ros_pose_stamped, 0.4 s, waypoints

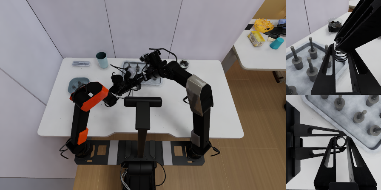R 375 -35 177, 53 37 -77, 57 -82 0, 15. L 376 -32 161, 57 -82 -1, -82 -57 0, 17. Camera -163 -8 873, 49 -1 -87, 1 -100 2
right_pose: {position: {x: 0.3750, y: -0.0350, z: 0.1770}, orientation: {x: -0.897, y: -0.280, z: -0.326, w: 0.103}}
right_gripper: {position: 0.0148}
left_pose: {position: {x: 0.3757, y: -0.0317, z: 0.1612}, orientation: {x: 0.631, y: -0.328, z: 0.622, w: 0.328}}
left_gripper: {position: 0.0166}

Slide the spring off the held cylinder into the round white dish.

right_pose: {position: {x: 0.3750, y: -0.0351, z: 0.1780}, orientation: {x: -0.896, y: -0.279, z: -0.329, w: 0.105}}
right_gripper: {position: 0.0050}
left_pose: {position: {x: 0.3756, y: -0.0316, z: 0.1624}, orientation: {x: 0.627, y: -0.328, z: 0.626, w: 0.328}}
left_gripper: {position: 0.0303}
